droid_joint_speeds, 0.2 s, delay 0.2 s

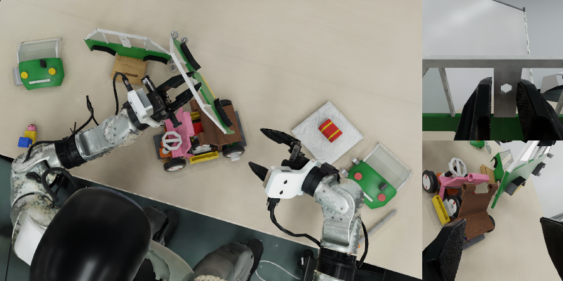R joints -28 -71 9 4 37 -28 66, 284 -134 203, 28 90 -33, 75 1 67, 67. L joints -40 47 -39 -14 -42 -16 10, 343 21 258, 67 -61 42, -62 -77 -13, 20. Camera 55 -128 928, 28 11 -95, 36 -93 0

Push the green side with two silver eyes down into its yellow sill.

[0.00, 0.00, 0.00, 0.00, 0.00, 0.00, 0.00, 0.17, 0.00, 0.00, -0.01, 0.00, 0.00, 0.00, 0.00, 1.00]
